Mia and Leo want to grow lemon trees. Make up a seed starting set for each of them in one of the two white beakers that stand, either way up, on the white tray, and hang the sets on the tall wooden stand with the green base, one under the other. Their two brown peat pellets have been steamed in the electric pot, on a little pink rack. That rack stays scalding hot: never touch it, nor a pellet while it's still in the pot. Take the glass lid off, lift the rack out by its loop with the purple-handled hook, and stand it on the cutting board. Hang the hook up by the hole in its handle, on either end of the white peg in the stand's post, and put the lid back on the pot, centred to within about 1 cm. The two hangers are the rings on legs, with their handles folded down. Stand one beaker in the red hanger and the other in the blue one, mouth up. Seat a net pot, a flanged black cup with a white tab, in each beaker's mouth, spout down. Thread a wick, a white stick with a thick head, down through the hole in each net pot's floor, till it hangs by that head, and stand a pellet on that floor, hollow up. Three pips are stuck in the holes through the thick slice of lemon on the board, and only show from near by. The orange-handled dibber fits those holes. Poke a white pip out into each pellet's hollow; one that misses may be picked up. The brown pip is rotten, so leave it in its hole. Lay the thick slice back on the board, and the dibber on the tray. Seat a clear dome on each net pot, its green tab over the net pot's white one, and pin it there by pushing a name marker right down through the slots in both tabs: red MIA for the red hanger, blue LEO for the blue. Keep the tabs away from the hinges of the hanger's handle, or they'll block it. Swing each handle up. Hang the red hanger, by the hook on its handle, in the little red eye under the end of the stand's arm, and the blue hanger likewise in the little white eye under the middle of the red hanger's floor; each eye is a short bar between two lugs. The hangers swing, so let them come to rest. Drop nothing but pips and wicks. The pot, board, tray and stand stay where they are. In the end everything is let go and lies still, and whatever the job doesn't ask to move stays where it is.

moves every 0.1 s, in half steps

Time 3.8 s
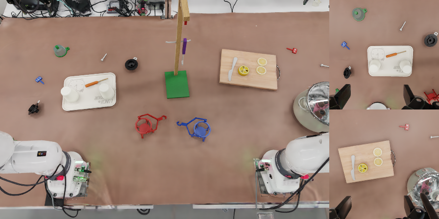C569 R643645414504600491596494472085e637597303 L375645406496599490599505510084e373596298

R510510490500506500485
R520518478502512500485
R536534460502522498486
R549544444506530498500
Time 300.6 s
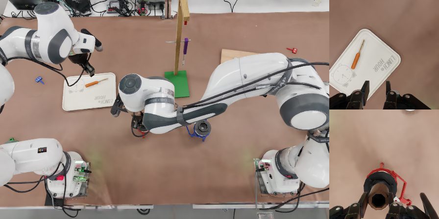C569 R470719323499600500529500596036e586619311 L409699374500600501572501431028e384594263

R504498498
R504498498
R504498498
hold
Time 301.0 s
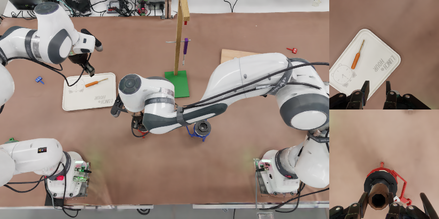C569 R470719322499600500529500596036e586619311 L409699374500600501572501431028e384594263

hold
hold
hold
hold
hold
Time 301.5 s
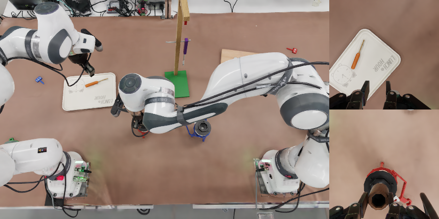C569 R470719323499600500529500596036e586619311 L409699374500600501572501431028e384594263

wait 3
R502504498
R502508498
R502508498
R500506498
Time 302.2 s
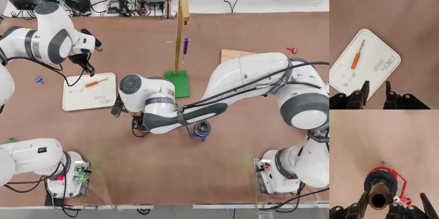C569 R471720322500600500528500596036e586619311 L409699374500600501572501431028e384594263

R498504500
R498504500
R498510500
R498516500
R496516500
R494518502
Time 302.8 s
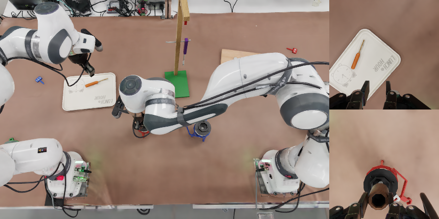C569 R471721322500600500528500596036e586619311 L409699374500600501572501431028e384594263

R492520502
R490522504
R490522504
R490518504
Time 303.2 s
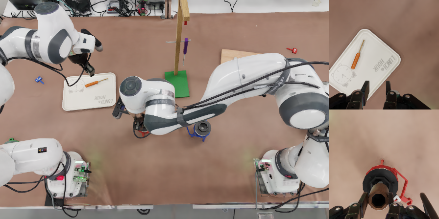C569 R472722322501600500527500596036e586620311 L409699374500600501572501431028e384594263

R490516504
R490516504
R490516504
R490516504
R490516502
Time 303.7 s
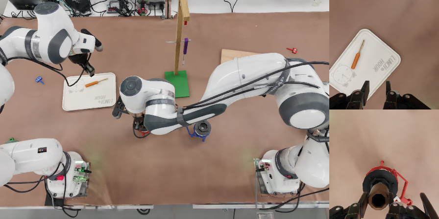C569 R471722322500600500527500596036e586620312 L409699374500600501572501431028e384594263

R494516502
R496512500
hold
R496488496
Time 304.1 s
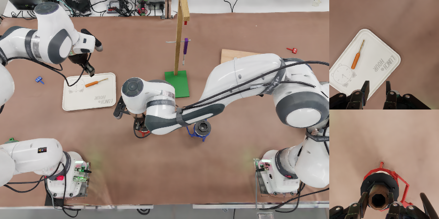C569 R471726323499600499528501596036e585621312 L409699374500600501572501431028e384594263

R496482496
R496482498
R500484502
R504488504
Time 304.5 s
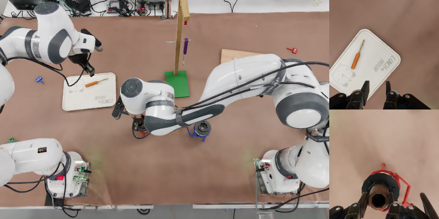C569 R469725322498600500528501596036e585621312 L409699374500600501572501431028e384594263

R508492504
R508496502
R508498502
R506500500
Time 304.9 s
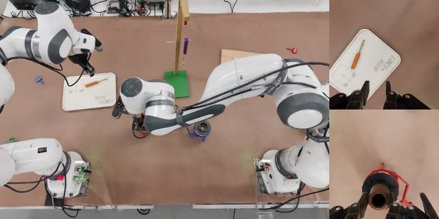C569 R470724322499600500528500596036e585621312 L409699374500600501572501431028e384594263

hold
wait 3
R500508500
R500514500
R500514498
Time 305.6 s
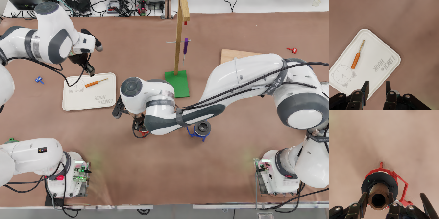C569 R470724323499600500529500596036e585621312 L409699374500600501572501431028e384594263

R500520496
R500524496
R498526496
R496522496
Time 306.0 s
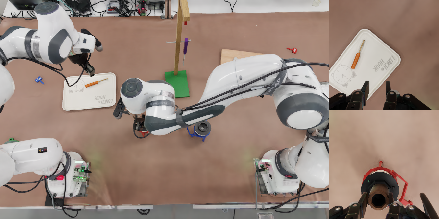C569 R471726323500600501529499596036e585621312 L409699374500600501572501431028e384594263

R492518496
R492518496
R492516496
R492516496
R492516498
R492514498
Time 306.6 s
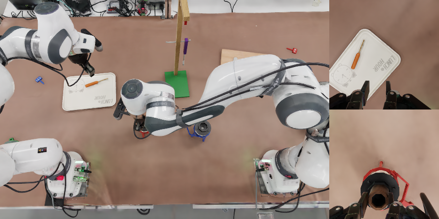C569 R471727322500600501528500596036e584621312 L409699374500600501572501431028e384594263

R494508500
R496502500
R496496500
R498496500
R498496500
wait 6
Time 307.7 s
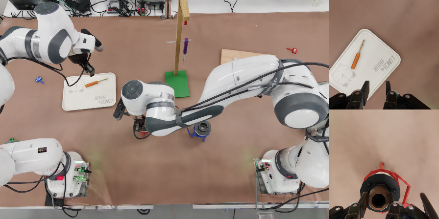C569 R470728322499600500528500596036e584622312 L409699374500600501572501431028e384594263

R500496500500498500515
R500498500500498500515
R500498500500498498515
R502500500500500498511
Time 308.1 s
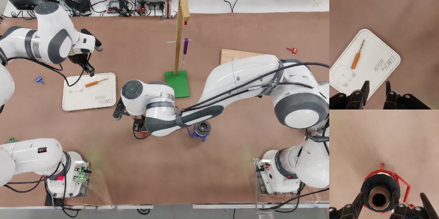C569 R470728322499600500528500596050e584622312 L409699374500600501572501431028e384594263

hold
R504502500
R504502500
R504502500
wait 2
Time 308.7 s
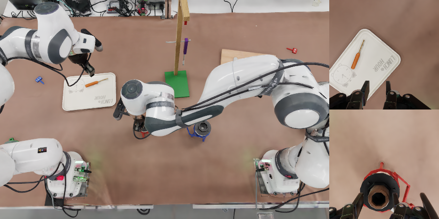C569 R470728322500600500528500596050e584622312 L409699374500600501572501431028e384594263

hold
R498488500
R498474500
R498458498
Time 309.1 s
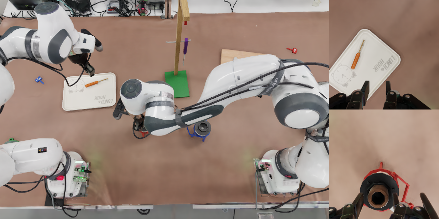C569 R470726323500600501529500596050e584621312 L409699374500600501572501431028e384594263

R500444498
R504440498
R508440498
R526452502
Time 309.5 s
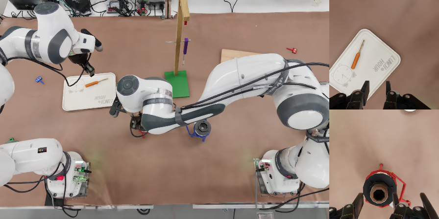C569 R469719323500600502529498596050e585620311 L409699374500600501572501431028e384594263

R544466506496496500500
R572476517496494500500
R596480525496494500500
R594484521496494500500
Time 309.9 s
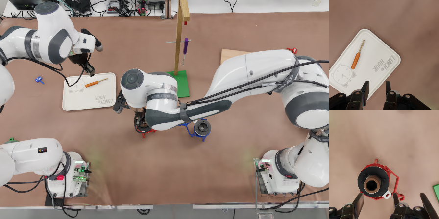C569 R475716327501600502528498596050e589616311 L409699374500600501572501431028e384594263

R600484521496494502500
R602486521498492504500
R610488523498492504500
R592492517498494504500
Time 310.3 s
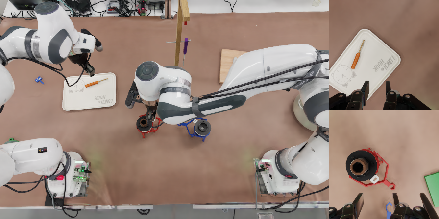C569 R487714332501600500525499597050e598610309 L409699374500600501572501431028e384594263

R596492519500494504500
R598492521500494504500
R606492525500494504500
R592494521500496504500
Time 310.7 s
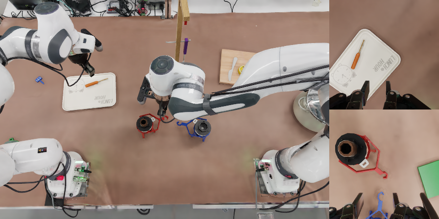C569 R498714336502600500523500597050e605604306 L409699374500600501572501431028e384594263

R594494523500496504500
R598494523500496506500
R604494527500494506500
R590496525502496506500
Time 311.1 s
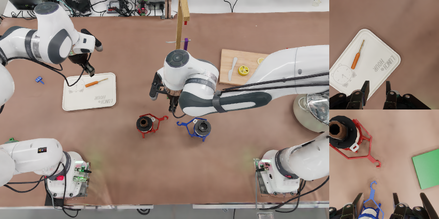C569 R509713340502600498521501598050e611600300 L409699374500600501572501431028e384594263

R594496527504496504500
R596496527504496504500
R604496531504496506500
R590496529504498506500
